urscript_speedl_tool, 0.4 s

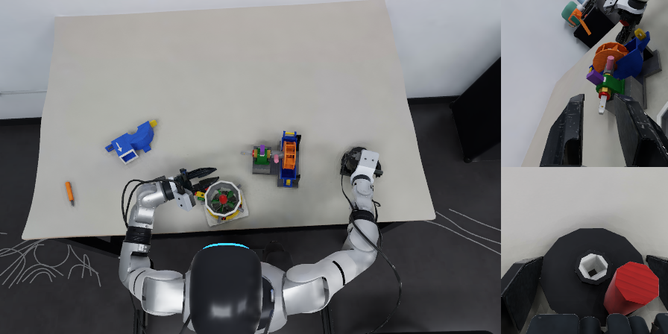R 328 1039 402, 20 50 84, 97 -1 -23, 82. L -101 899 301, 93 8 37, 18 76 -62, 22. Camera 1051, -1 94 34, 100 1 0

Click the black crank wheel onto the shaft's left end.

speedl(in_tool([0.000, 0.001, 0.000, 0.00, 0.00, 0.00]), a=5) # right
rq_move(8) # right
speedl(in_tool([0.000, 0.000, 0.000, 0.00, 0.00, 0.00]), a=5) # left
rq_move(188) # left
